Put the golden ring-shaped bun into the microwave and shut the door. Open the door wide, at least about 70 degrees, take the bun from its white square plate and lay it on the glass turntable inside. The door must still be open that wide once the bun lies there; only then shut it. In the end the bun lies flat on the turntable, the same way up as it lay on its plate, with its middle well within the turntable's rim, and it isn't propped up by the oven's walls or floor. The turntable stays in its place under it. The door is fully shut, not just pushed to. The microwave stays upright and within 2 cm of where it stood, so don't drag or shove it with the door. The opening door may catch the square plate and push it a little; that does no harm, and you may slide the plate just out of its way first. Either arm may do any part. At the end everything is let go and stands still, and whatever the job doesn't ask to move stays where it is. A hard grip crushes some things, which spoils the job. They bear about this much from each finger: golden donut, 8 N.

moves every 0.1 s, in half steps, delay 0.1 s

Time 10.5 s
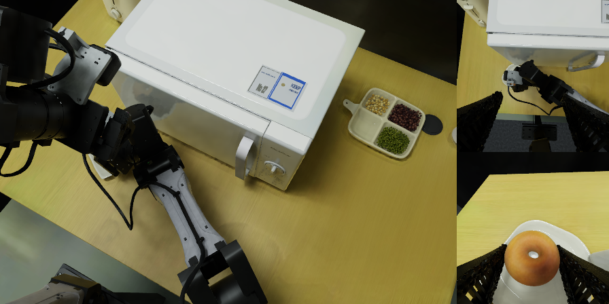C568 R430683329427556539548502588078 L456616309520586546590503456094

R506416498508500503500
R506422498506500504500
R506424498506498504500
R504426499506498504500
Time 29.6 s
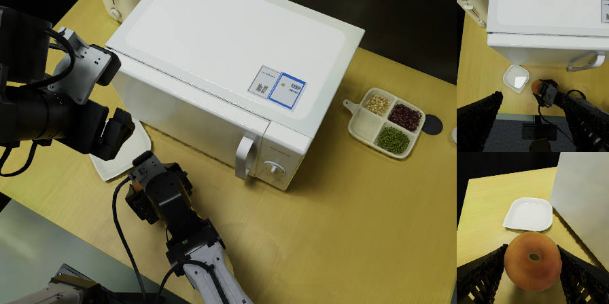C568 R460675306449554567580499561074 L456616309520586546590503456094

R574498459501530502500
R554496473503524501500
R556492479503524503500
R564496476503526501500
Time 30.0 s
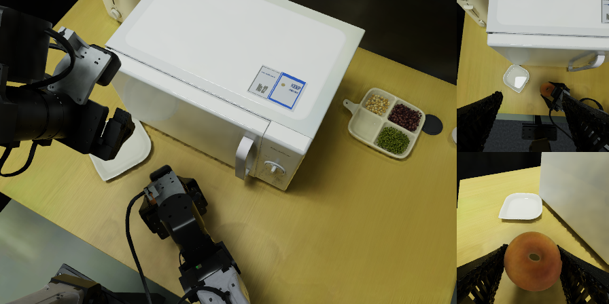C568 R469674299457553573585498552074 L456616309520586546590503456094

R582502463500530500500
R564500478501526502500
R568498483501526502500 L521506494502500499494
R577502482501528502500 L544514488504500499494
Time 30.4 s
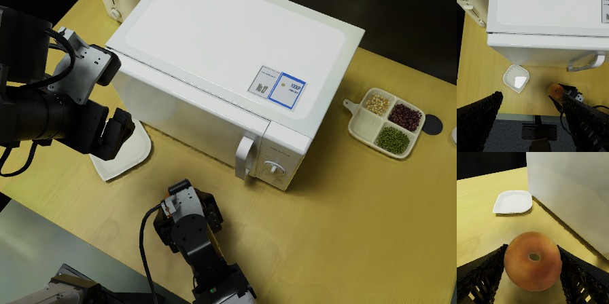C568 R478673293464553577590498543074 L456616309520586546590503456091

R591508470500530500500 L562520483
R569504480500526500500 L545508489507496495500
R568504483500524500500 L546502491512492493492
R575504483500526500500 L556504490514490492492
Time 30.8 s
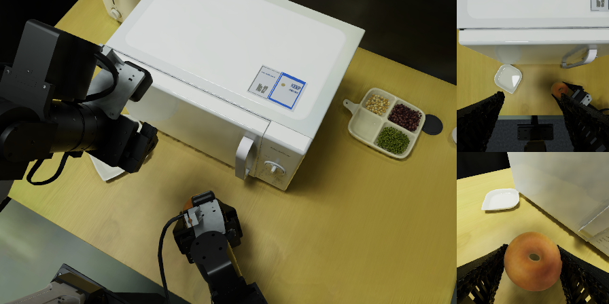C568 R489672288472552581594499533074 L466621306521587544588503453085

R593510474497530499500 L575510483514492492500
R574508481497524499500 L555502492512490491500
R571510480497524499500 L552502497514486491493
R578516475495524498500 L559504497514486491493
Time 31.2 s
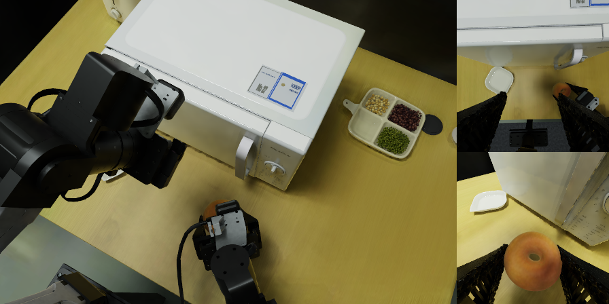C568 R500671285481550584597499523074 L476624302522586546587503451078

R592520467493528498500 L575512489514490491500
R574518474493524498500 L558508495512490491500
R567522475492522497500 L556512502512488491492
R568530470488522496500 L565516501511488494492
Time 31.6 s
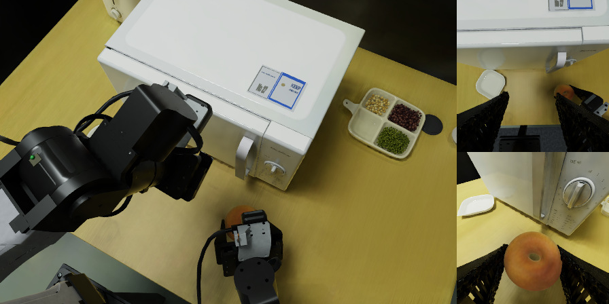C568 R511668282489548587599500513074 L486626298524583549587503451071

R583534465487524494500 L581526495511490494500
R568532470488520496500 L564522499509490495500
R558532472488518496500 L560530512509488495491
R551536472485516495500 L561534520509488495491
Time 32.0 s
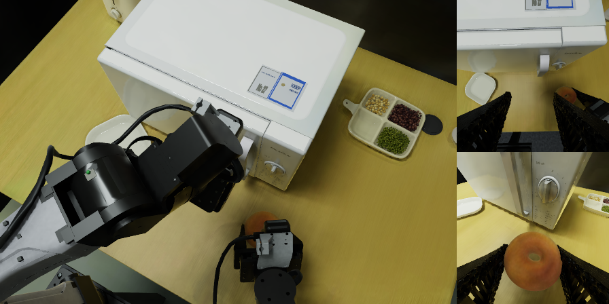C568 R521668278497547588600500504074 L497630296525582551587504451063

R548536473485516495500 L561536520509492495495
R535534478486512497500 L557548532507492495492
R522534483486508497500 L549552544507492495492
R516536485486506497500 L536540540507494495500
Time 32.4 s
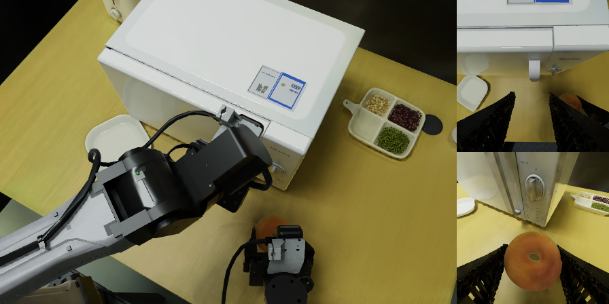C568 R525668277500547588600500500074 L505637298525581552588504452051

R514534486486506497500 L530538540507496495494
R512534487486506497500 L525534544507496495495
R513532489486506497500 L519524538507496495500
R511528489488506496500 L512518527
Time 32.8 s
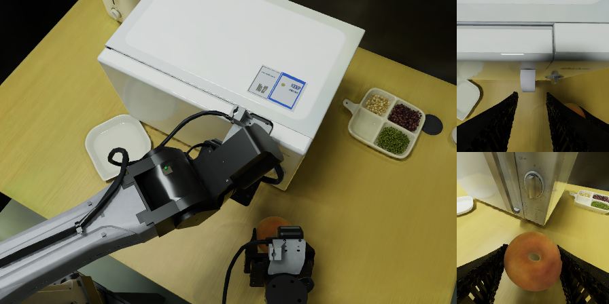C568 R525670276501549587600499499074 L509643302525581554589503454046

R510524492490504497500 L508510516
R507518495493502498500 L505504513
R503514497 L502508512503500501460
R500508500 L502508510503500501460
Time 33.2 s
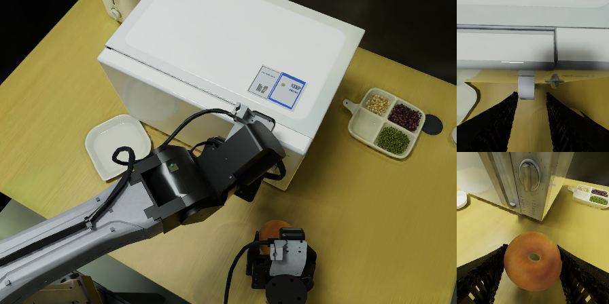C568 R527672275504552585600498497074 L509643304524579556589504455025

R498504501 L503508507503500501475
L510508503500504500480
L510508503500504500480
R498496501 L510506503502504499480
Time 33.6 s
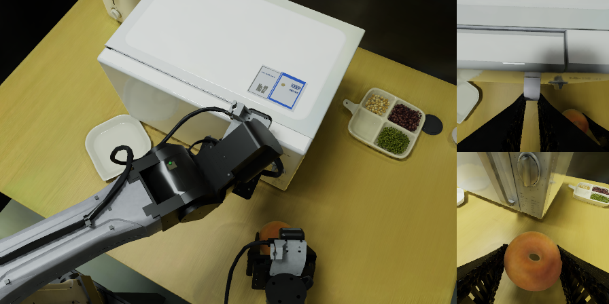C568 R527673275504553585600498497074 L509643304524580555590503456020

R498496501 L500508487502510499490
R498496501 L488508473500518500490
R498496501 L469508452501528502490
L449508432498536507490
R498496501 L443508428497538510490
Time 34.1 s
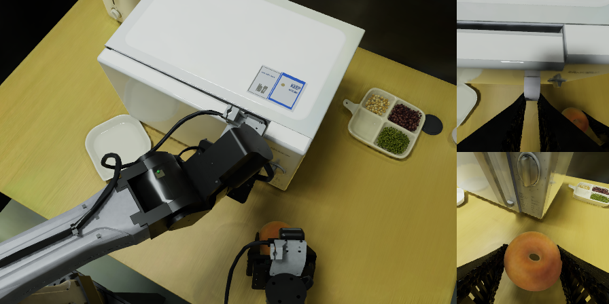C568 R527673275504553585600498497074 L506643301531577555587501450020

L436508426497540510490
L429508426497540510490
L426506423497544510490
L426506428497544510490
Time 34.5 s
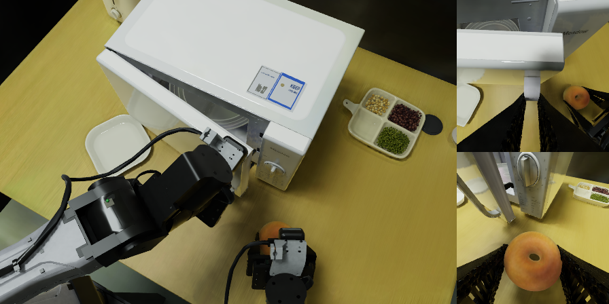C568 R527673275504553585600498497074 L497644292540577550577501436020

L429506435497540510490
L436506443497536510490
L446504452497532510490
L455504459497526510490
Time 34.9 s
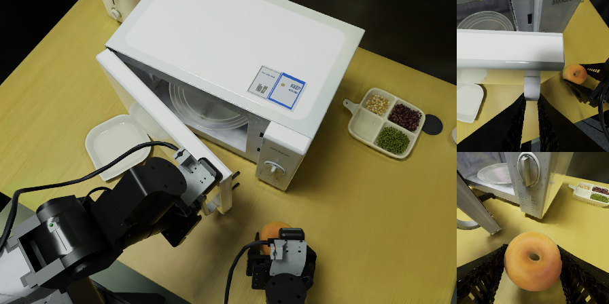C568 R527673275504553585600498497074 L489644285546578543567501426020

L461504464498524507490
L465504468498522507490
L465504470500520506490
L469504473500518506490
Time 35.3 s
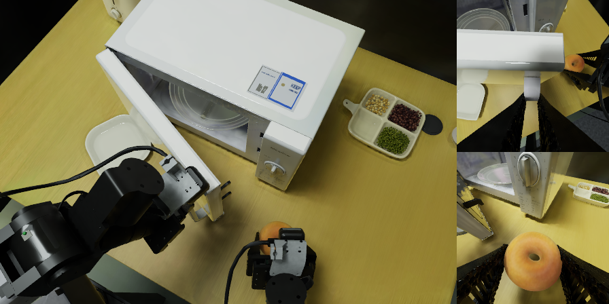C568 R527673275504553585600498497074 L485644282548579539562501422020

L471504475500516506490
L472502476500516506490
L472502476500516506490
L477502479500514504490
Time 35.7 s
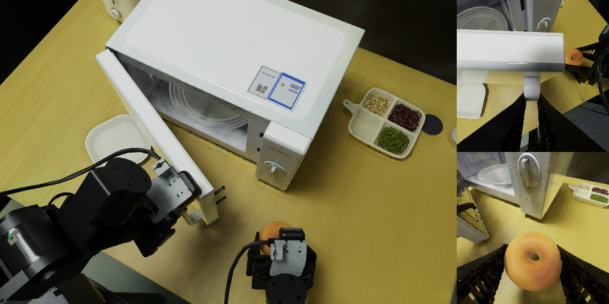C568 R527673275504553585600498497074 L482644281549579537559501419020

L483502483501510504490
L488502485501508504525
L488502485501508504525
L491500486501506504520
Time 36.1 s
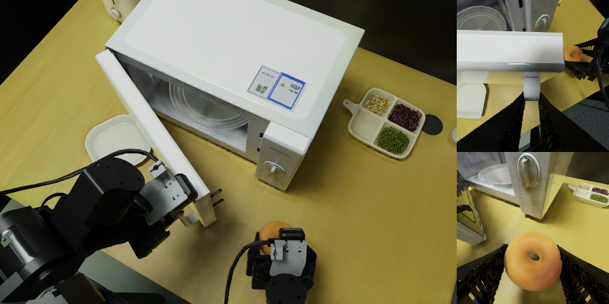C568 R527673275504553585600498497074 L481644280549579536556503417043

L491500486
L491500486
L491500488
L495502491
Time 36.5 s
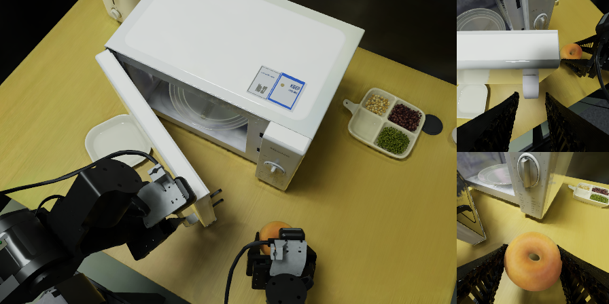C568 R527673275504553585600498497074 L480644280550579536555504417043

L496504495
hold
hold
hold
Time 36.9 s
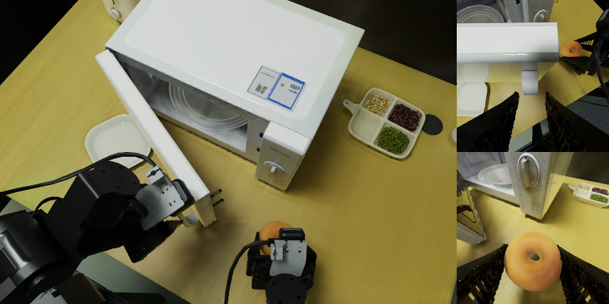C568 R527673275504553585600498497074 L480644279549580536555504417043

hold
L496470500496494501500
L489440498493488505500
L489432500495488504500
L493420509494484507491
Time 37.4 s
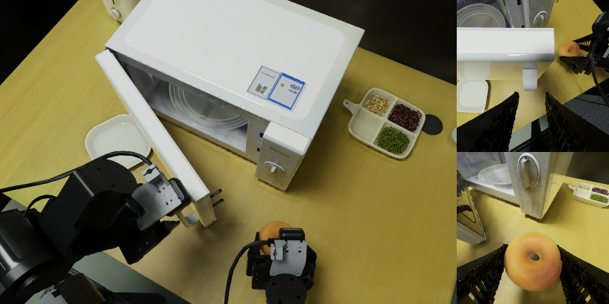C568 R527673275504553585600498497074 L479637278549579536557503418043

L489430511490480512491
L489422517486476514495
L501436536486474514483
L510458554485472516483
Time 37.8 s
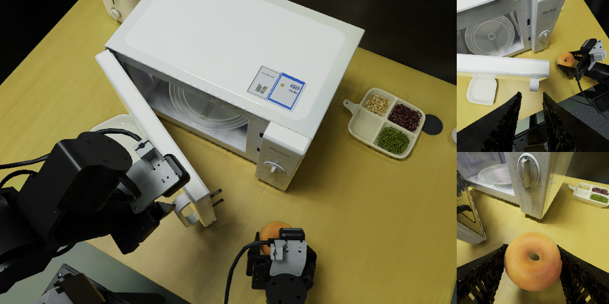C568 R527673275504553585600498497074 L479624281542583536563501423027

L519472568485472516491
L525490578487472516489
L527498582490474514490
L527506584492474514500
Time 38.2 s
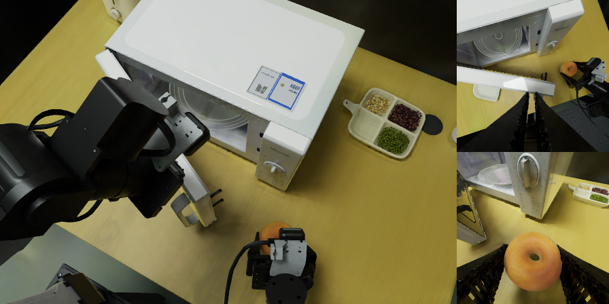C568 R527673275504553585600498497074 L485622292532589533571500430007

L518504564495480508500
L511520562497482508492
L505536564497482508492
L509542574498482507500
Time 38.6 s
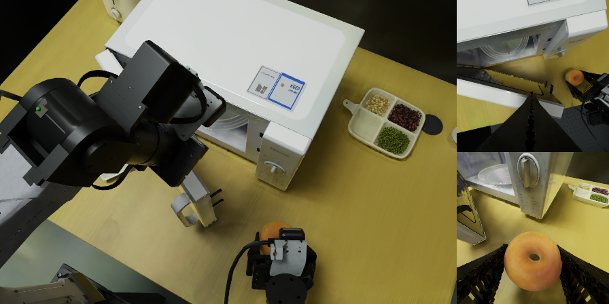C568 R527673275504553585600498497074 L487625300525592531576501435000

L490552559500484504500
L470556539504486500500
L455558521504488500500
L437528498506488500500
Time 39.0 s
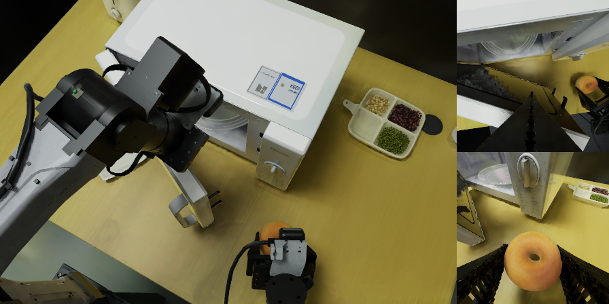C568 R527673275504553585600498497074 L484635306522592531581501441000

L424510480503486501500
L417500473503484501500
L441496479503490503500
L436500477500486504500
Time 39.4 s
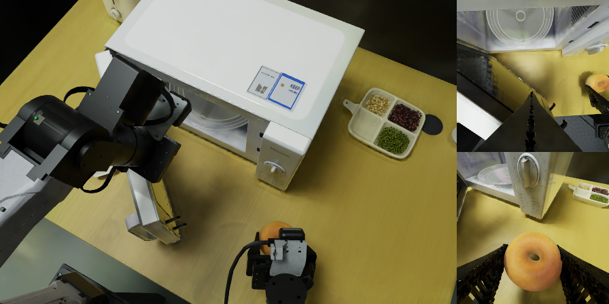C568 R527673275504553585600498497074 L472636302520592535586501449000

L427504476498482505500
L407510473496474506500
L425508477496480506500
R482494509502502499500 L426510479495478508500
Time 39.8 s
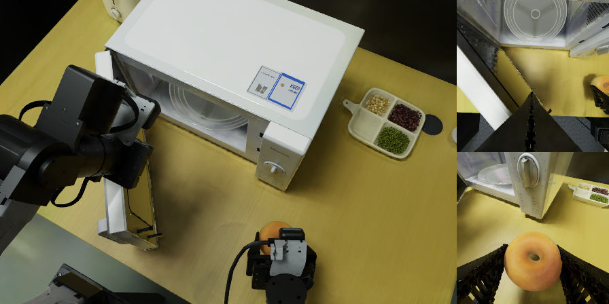C568 R527673275504553585600498497074 L462635300517591539591500460000

R466488517504506499500 L420512481492474507500
R464484522506508498500 L420512485494474507500
R461480538508516499500 L417512489494472507500
R460478547510522498500 L422512491493472509500
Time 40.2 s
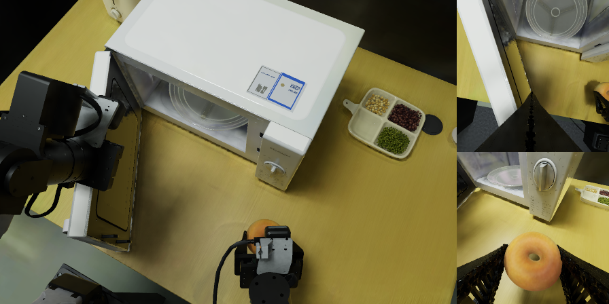C568 R519671277502552585600498499074 L451635300511590541596500474000

R454474554512522498500 L427512493492472507500
R455470562516524498500 L430512494490472508500
R460470569519528499500 L430512496492472507500
R457474574519528499500 L431510498492474507500
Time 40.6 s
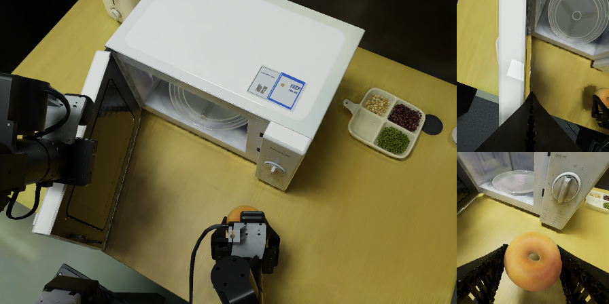C568 R509669284506549587600496495074 L441635300505591541599499490000

R459478578519528499500 L446492499492480507500
R464480580519526499500 L461474498492486507500
R466486581519526499500 L471454498494492507500
R466490581519526499500 L481440501497496508500
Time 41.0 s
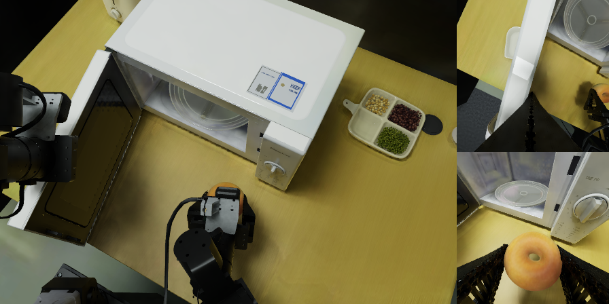C568 R500667297513544589599496487074 L435632300501592540600499498000

R462492581517524500500 L489436498497500508500
R461494579516524498500 L496436495494502507500
R479498553512520498500 L497462493491502505500
R485504546511518496500 L496486491491502505500
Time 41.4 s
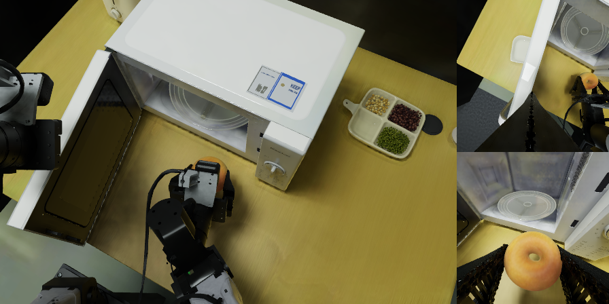C568 R492665309519538591598498480074 L435621301500591542600500499000

R488510541509518496500 L496502491491502505500
R482510548509518496500 L497502497493502505500
R481510541507516497500 L496500501495502504500
R488510530505514496500 L497500503495502504500
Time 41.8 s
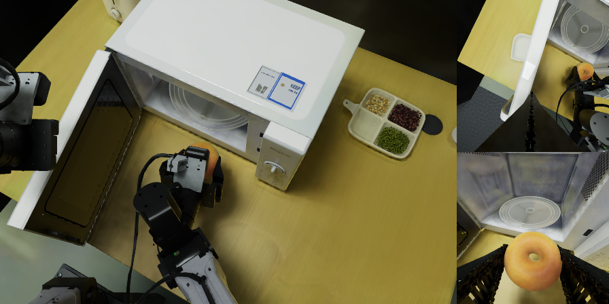C568 R488665316523534591597498476074 L434622299500592539600501499000

R494516524503514497500 L498498505
R498522518502514495500 L500496504
R497528516500512494500 L498498501
R497528514500512494500
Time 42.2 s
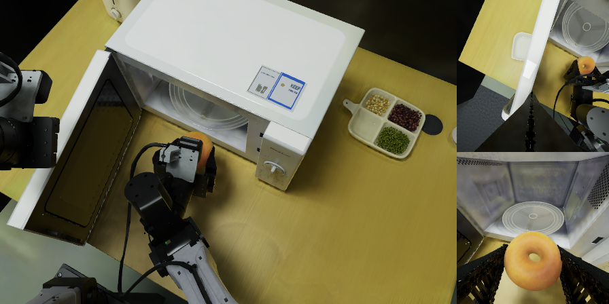C568 R486663320525531592596500474074 L434622300499593538600502498000

R497526516500510494500
R497524514498510494500
R500526511497510493500
R502528506497510493500
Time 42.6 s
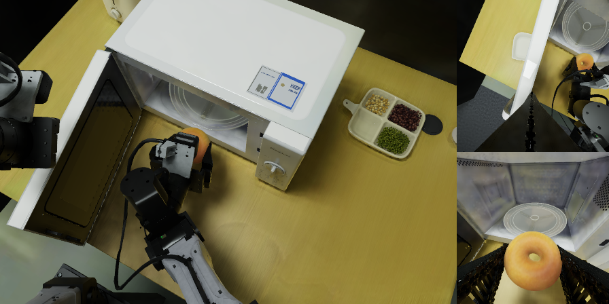C568 R485662322526529592596501473074 L434622300499593538600502498000

R507532502495510493500
R506534500495508493500
R506532500495508493500
R506532500495508493500
